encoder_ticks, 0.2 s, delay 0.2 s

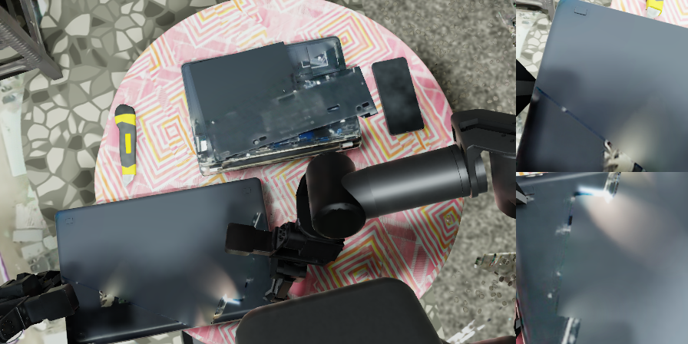R joints -55 -28 102 -110 -84 55 -24, 160 13 31, -16 30 -94, 93 -28 -25, 96. L joints -77 95 -136 -106 5 -1 -6, 225 423 41, 36 -26 -90, -93 -13 -34, 0. Camera 148 45 1139, 18 -4 -98, -19 -98 0
1420,1729,3204,798,1090,2678,1777,96,1173,3131,499,845,2105,2034,1984,0

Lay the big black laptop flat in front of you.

1392,1597,3216,684,1166,2643,1852,94,1173,3103,494,672,2122,2167,2019,0
